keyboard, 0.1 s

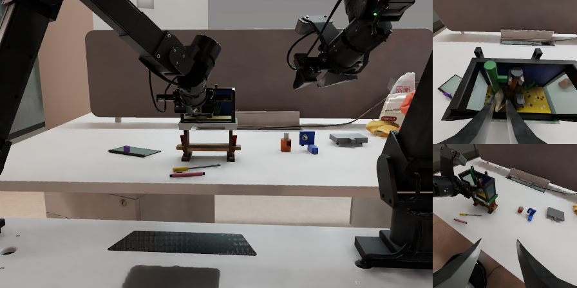R 187 62 787, -37 57 73, 89 0 45, 59. L -50 141 946, 2 50 87, 100 1 -2, 20. Camera 264, 0 23 97, 100 0 0

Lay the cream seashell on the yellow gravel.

L> f2 w1 x7
